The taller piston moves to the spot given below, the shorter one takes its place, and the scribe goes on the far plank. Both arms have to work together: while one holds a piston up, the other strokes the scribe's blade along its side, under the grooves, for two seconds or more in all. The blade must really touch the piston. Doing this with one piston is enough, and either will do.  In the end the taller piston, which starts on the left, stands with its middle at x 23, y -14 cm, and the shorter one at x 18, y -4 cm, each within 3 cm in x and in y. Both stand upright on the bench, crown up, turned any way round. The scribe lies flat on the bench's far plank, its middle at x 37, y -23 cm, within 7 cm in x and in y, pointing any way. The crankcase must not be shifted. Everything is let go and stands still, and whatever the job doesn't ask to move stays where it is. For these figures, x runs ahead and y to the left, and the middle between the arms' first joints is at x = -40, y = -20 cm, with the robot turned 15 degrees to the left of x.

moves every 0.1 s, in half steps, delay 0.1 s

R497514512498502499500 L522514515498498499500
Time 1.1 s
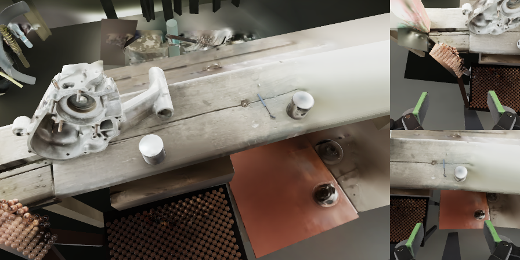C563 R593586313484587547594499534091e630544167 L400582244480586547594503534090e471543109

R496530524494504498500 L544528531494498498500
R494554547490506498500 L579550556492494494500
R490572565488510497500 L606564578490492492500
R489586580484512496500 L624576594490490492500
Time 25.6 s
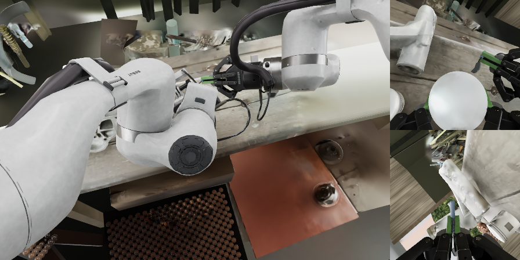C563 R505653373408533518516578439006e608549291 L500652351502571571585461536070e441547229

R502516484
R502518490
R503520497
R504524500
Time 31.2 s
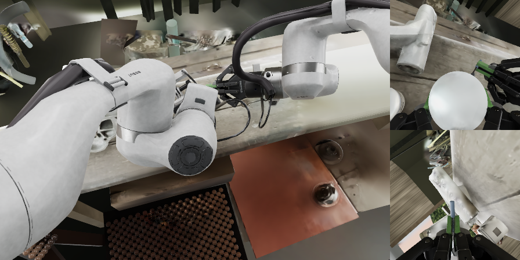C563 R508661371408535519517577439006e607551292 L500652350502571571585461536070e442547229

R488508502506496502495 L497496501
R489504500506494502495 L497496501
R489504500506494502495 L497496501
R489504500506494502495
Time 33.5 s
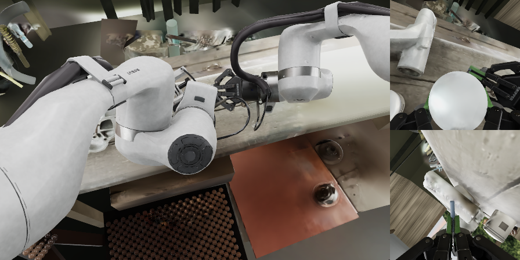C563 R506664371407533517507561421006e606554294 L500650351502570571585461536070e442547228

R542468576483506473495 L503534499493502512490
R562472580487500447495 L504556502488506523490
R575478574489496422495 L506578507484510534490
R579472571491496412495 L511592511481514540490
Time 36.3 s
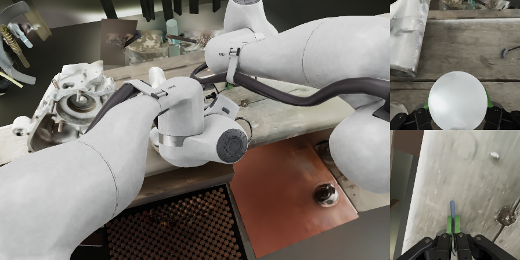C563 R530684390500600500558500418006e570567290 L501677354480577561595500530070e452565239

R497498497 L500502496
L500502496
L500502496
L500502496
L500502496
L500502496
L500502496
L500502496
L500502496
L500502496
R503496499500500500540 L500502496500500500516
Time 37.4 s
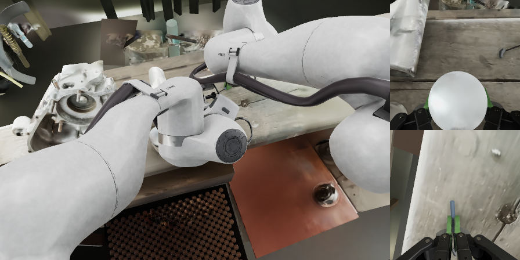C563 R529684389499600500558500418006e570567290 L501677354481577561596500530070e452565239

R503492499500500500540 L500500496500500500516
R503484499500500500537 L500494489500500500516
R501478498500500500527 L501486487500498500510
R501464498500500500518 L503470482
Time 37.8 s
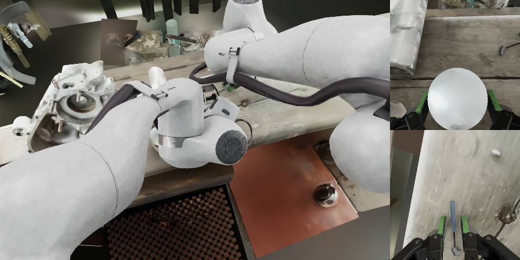C563 R529684389499600500558500418031e570567289 L501678353481577561596500529086e452564239

R503456497500500500509 L505456476
R508432497 L508432460
R512412496 L508416445
R519394495 L508404434
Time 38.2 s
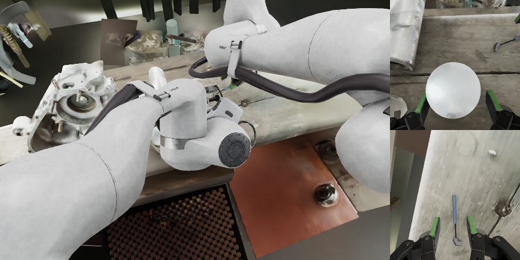C563 R529677390499600500558501419045e571564288 L504675351483577561596500528086e452561237

R525386493 L504398426501494503500
R523418492 L495422439499492502500
R518454488 L485446457498492504500
R514486486 L479470472498490504500
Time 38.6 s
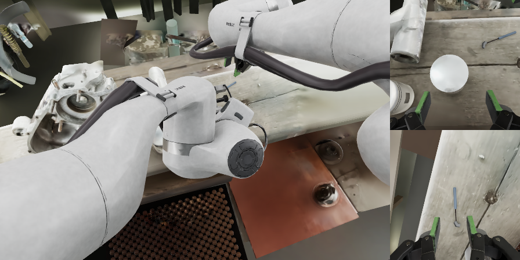C563 R530662391498600500558501419045e573557286 L507664344484577562597499526086e452552232

R512504487 L479484483498490504500
R509508489 L483488489499490502500
R507504492 L486488492499490502500
R504500495 L489484495499492502500
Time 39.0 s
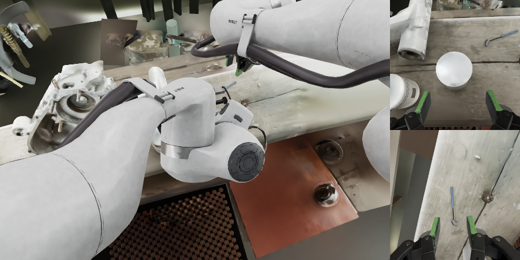C563 R531662390499600499558500418045e573556285 L506663341483577561596500527086e452549230

R503496497 L494486498
R500494500 L499490497
R497496501 L501496498
hold
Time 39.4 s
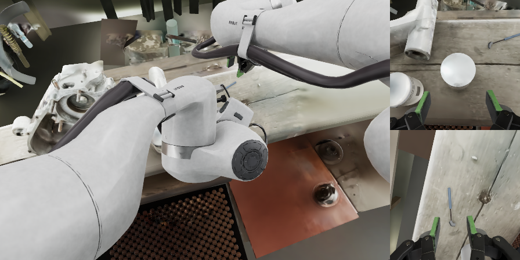C563 R532661389500600499558499418045e573555285 L505661341480577561595500530086e452548229

hold
R499504502
hold
hold
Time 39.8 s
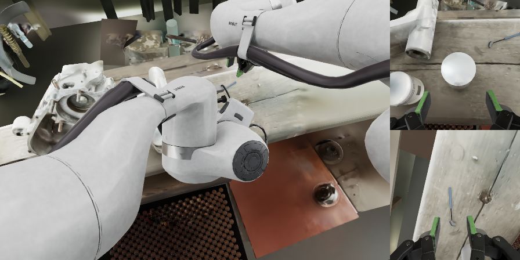C563 R532661389500600500558500418045e573555284 L505661341480577561595501530086e452547229

hold
hold
hold
hold
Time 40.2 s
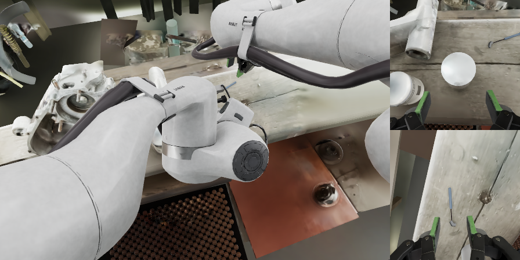C563 R532662389500600500558500418045e573555284 L505661341480577561595501530086e452547229

hold
hold
hold
hold
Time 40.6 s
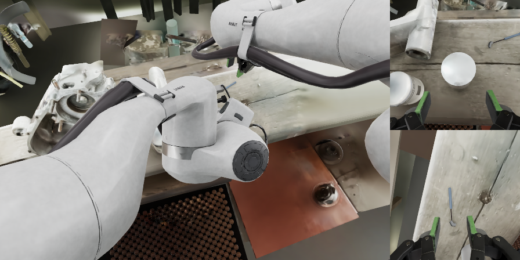C563 R532662389500600500558500418045e573555284 L505661341480577561595501530086e452547229

hold
hold
hold
hold
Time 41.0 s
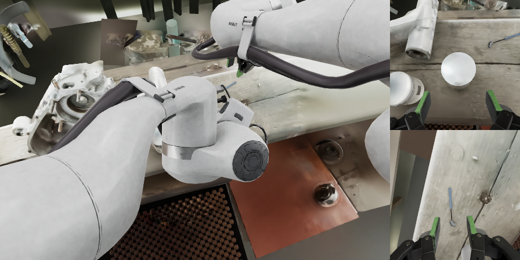C563 R532662389500600500558500418045e573555284 L505661341480577561595501530086e452547229

done
